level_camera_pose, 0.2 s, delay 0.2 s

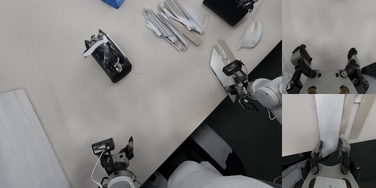R 415 840 96, -14 97 21, 85 1 52, 50. L -102 736 -146, -21 79 58, 94 0 34, 119. Camera 853, 0 100 7, 100 0 0
R604710274486597521585501552050 L474684213479579558594500534119

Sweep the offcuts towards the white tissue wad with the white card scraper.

R608710276487597521585500553049 L474684213479579558594500534120
